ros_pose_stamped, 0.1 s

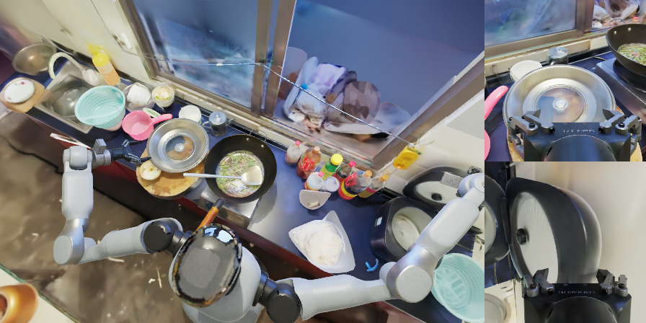R 708 -699 449, 60 -35 -72, 79 11 61, 77. L 293 596 281, 71 -36 -60, -45 -89 1, 102. Camera 4 -78 1365, 37 19 -91, 46 -89 0
right_pose: {position: {x: 0.7081, y: -0.6988, z: 0.4485}, orientation: {x: 0.661, y: 0.650, z: 0.099, w: 0.363}}
right_gripper: {position: 0.0769}
left_pose: {position: {x: 0.2932, y: 0.5963, z: 0.2814}, orientation: {x: 0.871, y: -0.206, z: 0.433, w: 0.106}}
left_gripper: {position: 0.1018}

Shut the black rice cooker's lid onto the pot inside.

right_pose: {position: {x: 0.6626, y: -0.6992, z: 0.4491}, orientation: {x: 0.672, y: 0.639, z: 0.113, w: 0.358}}
right_gripper: {position: 0.0672}
